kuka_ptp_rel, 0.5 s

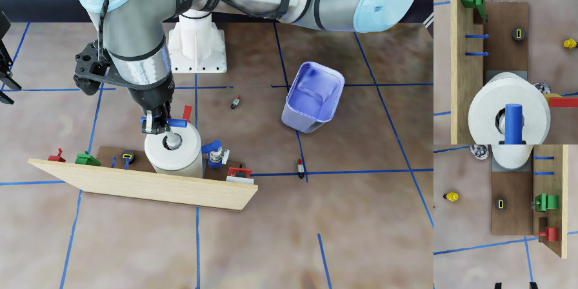R joints 70 -53 118 -135 131 -53, 532 -367 416, 0 0 -100, 99 -16 0, 32. L joints -48 -171 -69 -64 -121 46, 594 -58 382, -1 2 -100, -98 17 1, 17. Camera 849 21 817, -42 6 -91, 5 100 4

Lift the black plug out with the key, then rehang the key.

R: GRIP(32.5)
L: PTP_REL {A1 -0.87, A2 4.06, A3 -3.93, A4 -4.43, A5 -3.50, A6 -2.33}
L: GRIP(0.1)
